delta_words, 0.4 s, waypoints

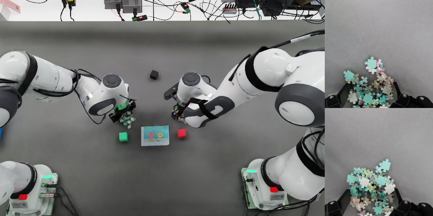R 122 1016 408, 0 100 0, 75 0 67, 76. L -183 1020 389, -1 100 -3, 76 2 65, 77. Camera 1024, 2 92 40, 100 -2 0

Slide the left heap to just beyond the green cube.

R left 2 up 3 near 11 cw 1 close 10 L right 1 up 3 near 9 tipaway 2 ccw 1 close 11
